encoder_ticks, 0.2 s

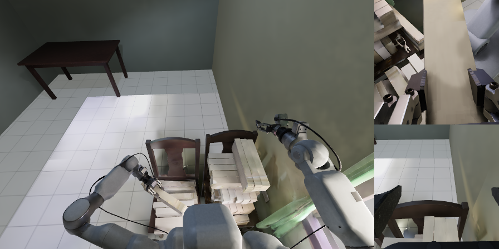R joints -36 -59 27 105 153 -35 7, 498 -350 889, 90 0 -44, 0 -100 -1, 100. L joints -44 -24 91 -92 -52 -19 88, 324 219 408, -41 -59 -69, -83 56 2, 37. Camera -47 55 1485, 67 -1 -74, -4 -100 -2
1635,1382,2360,3244,3793,1655,2126,100,1552,1778,3078,1003,1461,1831,3047,37

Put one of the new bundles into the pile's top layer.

1635,1382,2360,3244,3793,1655,2126,100,1468,1823,3058,954,1416,1967,3021,0
